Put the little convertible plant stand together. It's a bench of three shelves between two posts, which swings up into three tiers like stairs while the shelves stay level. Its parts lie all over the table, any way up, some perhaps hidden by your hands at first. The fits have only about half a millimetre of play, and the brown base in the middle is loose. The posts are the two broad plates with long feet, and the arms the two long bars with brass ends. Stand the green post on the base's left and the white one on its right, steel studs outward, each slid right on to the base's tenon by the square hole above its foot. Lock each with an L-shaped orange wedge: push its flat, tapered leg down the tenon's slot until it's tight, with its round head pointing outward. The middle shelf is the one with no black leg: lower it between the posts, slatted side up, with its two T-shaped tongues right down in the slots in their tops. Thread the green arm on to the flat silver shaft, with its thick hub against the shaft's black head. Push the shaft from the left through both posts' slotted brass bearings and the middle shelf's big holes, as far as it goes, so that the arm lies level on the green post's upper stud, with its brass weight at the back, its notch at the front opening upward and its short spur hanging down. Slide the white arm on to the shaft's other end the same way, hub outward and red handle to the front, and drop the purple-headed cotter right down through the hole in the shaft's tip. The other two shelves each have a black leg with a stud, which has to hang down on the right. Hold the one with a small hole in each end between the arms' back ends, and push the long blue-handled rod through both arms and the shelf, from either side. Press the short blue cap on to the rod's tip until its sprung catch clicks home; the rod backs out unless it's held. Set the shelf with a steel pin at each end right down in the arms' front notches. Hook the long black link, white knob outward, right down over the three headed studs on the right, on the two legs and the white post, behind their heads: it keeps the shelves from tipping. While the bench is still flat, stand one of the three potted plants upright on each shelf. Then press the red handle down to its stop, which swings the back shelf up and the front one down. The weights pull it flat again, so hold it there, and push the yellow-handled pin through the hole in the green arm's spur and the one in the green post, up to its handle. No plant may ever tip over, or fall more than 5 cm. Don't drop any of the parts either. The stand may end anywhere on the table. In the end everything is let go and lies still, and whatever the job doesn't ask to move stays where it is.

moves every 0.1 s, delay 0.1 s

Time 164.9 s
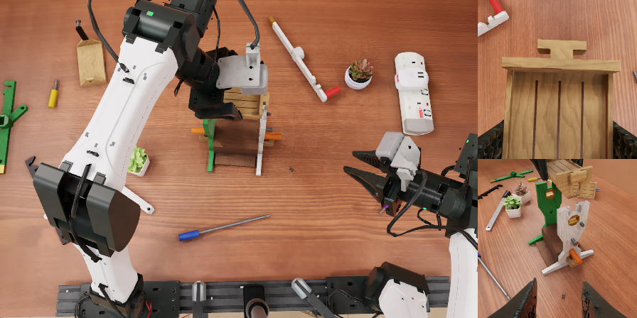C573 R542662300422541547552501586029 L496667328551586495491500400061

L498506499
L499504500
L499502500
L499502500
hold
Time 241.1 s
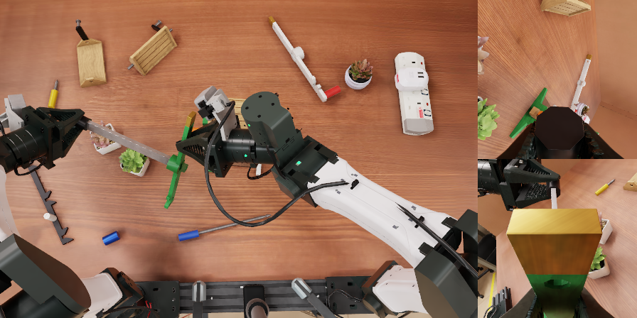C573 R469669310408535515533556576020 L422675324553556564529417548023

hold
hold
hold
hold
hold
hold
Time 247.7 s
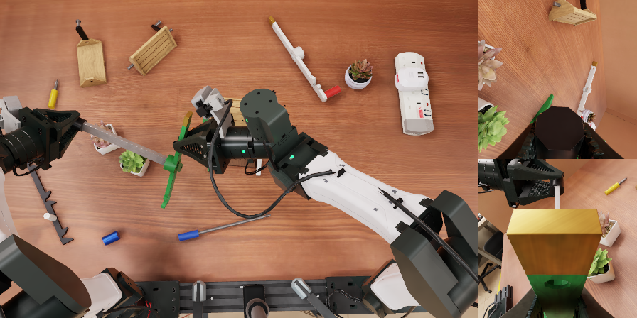C573 R467672311405531508525558578020 L419677324549559565532419550023

R490491501 L505497500
R490491501 L505498500
R490491501 L505498500
R490491502 L505497500
R493493501501501501490 L504498500
R495494500 L503498500501501499490
R497496500 L502499500
R500498499501500502490 L502499500500500499490
R502500499 L501500500
R504501499 L500500500500500500490
R504501499499501501490
R503501499
R503501500
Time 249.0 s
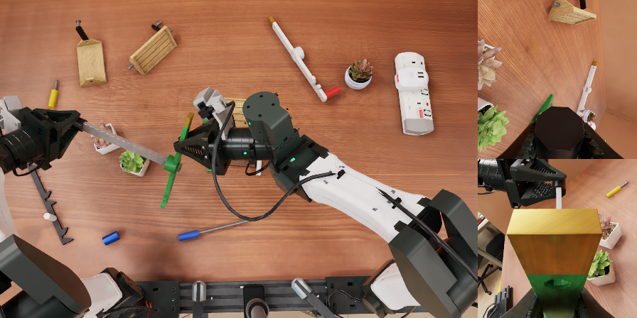C573 R467672311404528509524557579020 L419677324549559565532419549023

R503501500
R503501499
R503501499
R503501500
R503501500
R503501499
R502501500500500500490
R501502501
R500502501
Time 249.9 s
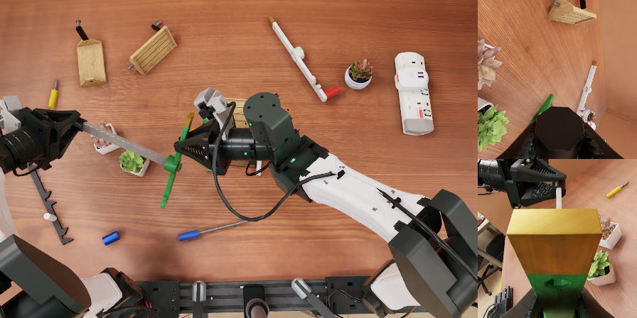C573 R467672311404528509524557579020 L419677324549559565532419549023

R500502501
R500502501
R500503501
R500502501
R500502501
R500502501
R500502501
R498501502
R495500502
R494499503
R492498504
R489497505500499500490
R490496504
R489494504 L502499499
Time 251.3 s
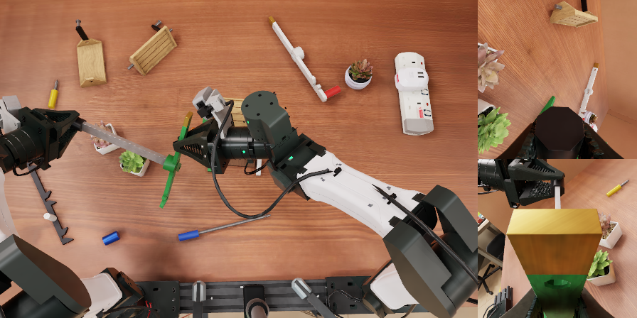C573 R466674312404529507523558578020 L418677325547560565533420550023

R488492505 L504498499
R488492505 L504498499
R489491504 L505497500
R491490502 L506497500501502497490
R491489502503500502490 L507497500501502497490
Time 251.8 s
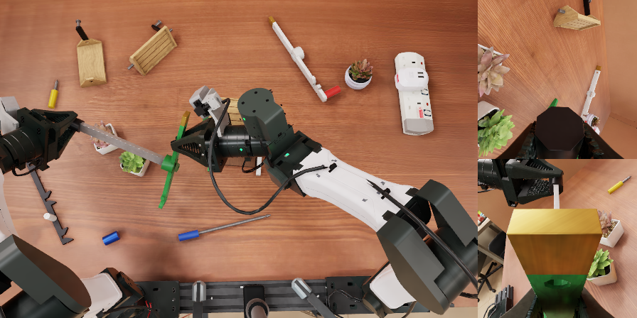C573 R465675312404529506523559577020 L417677324546561565534421551023

R491489502503500502490 L506497500501502497490
R491490502 L507497500501502497490
R491490503503501501490 L506497500501502497490
R491490503503501501490 L506497500501502497490
R491489503503500502490 L506497500501502497490
R494492502501500503490 L506497500501502497490
R500498501499499505490 L506497500501502497490
R504501501498499505490 L507497500501502497490
R503502500497500503490 L506497500501502497490
R502503500497500501490 L505498500
R501504501497501500490 L504498501
R501504501 L504498501
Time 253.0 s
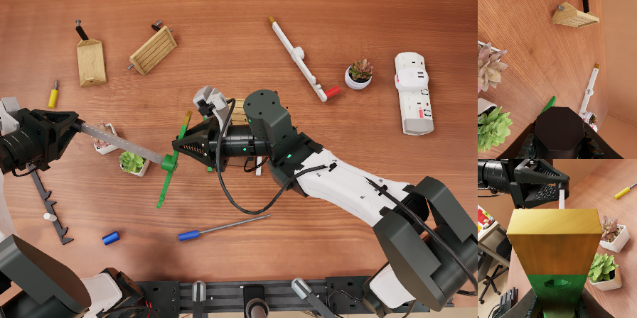C573 R466673312403523504518560578020 L418677324547560565532420551023

R500505501497501499490 L503498501
R500504501 L502498501
R499504501 L502498500
R499504501 L502498500
R499504502 L502498501
R499504502 L500499501501500500490
R499504501 L497501501500499501490
R499504501 L495501501500499502490
R499504501 L496501501
R499504501 L496501501
R499504501 L496501501
R499504502 L496501501
R499504501 L496501501
R499504501 L496501501
R499504501 L496501500
R499504501 L496501500
R499504501 L497502500
R499501501498502498490 L497501500
R497496501499502497490 L497502500
R497493501500502496490 L497502500
R497492501501502497490 L497501500
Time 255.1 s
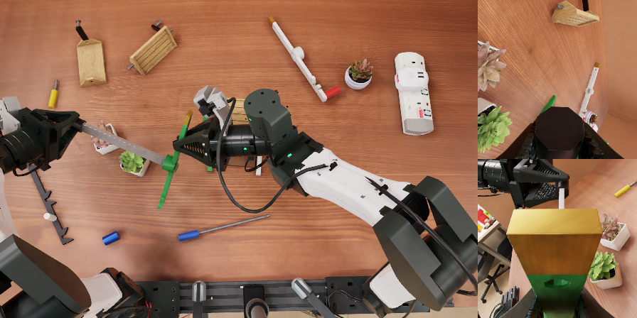C573 R466674312403525503519561577020 L418677324547560564533420550023

R497492500 L497501500
R497492500 L497501500
R498492500 L498501500
R498492500
R497492500
R498492500
R498492500
R498492500
R498489500 L499502500
R498488499 L499503500
R497485499 L499504499
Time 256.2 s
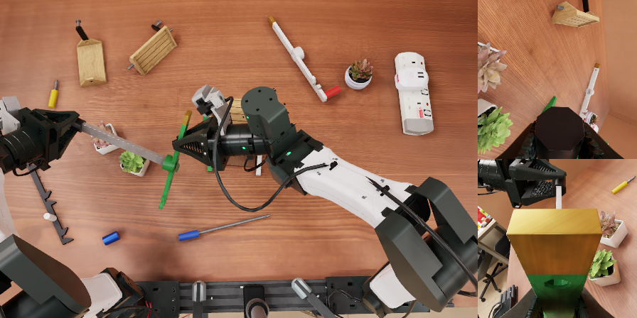C573 R466674312404527504521561576020 L418677324547560565533420550023

R497483500 L500505499
R497483500503501501490 L501505499
R497483499503501502490 L501505499
R497483499503500502490 L501505498
R497484499503500502490 L501505498
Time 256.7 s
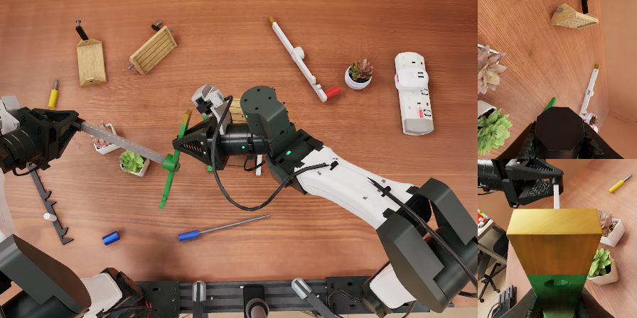C573 R466674313404528505522561576020 L418677325547560565533420550023

R497483499503500502490 L501505498
R497484498503500502490 L501505498
R497483499503500502490 L500504499
R497484499503500502490 L500503499
R497485499503499503490 L500503499
R497487499502499503490 L499503499
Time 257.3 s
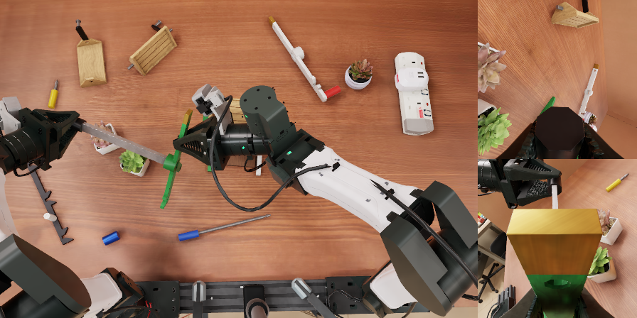C573 R467674313405530506524561576020 L418677325547559565532420550023

R497488499502499503490 L499504499
R497488499502499503490 L499503499
R497489499502499503490 L499504499
R497489499502499503490 L499504499
R497490499501499503490 L499504499
R498491498 L499504499
R498491499 L499504499
